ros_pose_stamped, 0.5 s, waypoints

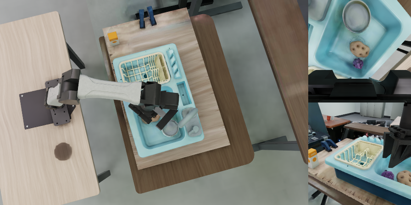R 335 -104 127, -9 -2 -100, -83 -56 8, 53. Camera 343 -289 1224, 5 15 -99, 97 -26 1
pose: {position: {x: 0.3353, y: -0.1037, z: 0.1271}, orientation: {x: 0.881, y: -0.470, z: -0.032, w: 0.031}}
gripper: {position: 0.0526}

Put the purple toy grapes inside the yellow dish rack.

pose: {position: {x: 0.3424, y: -0.1115, z: 0.0486}, orientation: {x: 0.919, y: -0.392, z: -0.026, w: 0.037}}
gripper: {position: 0.0532}
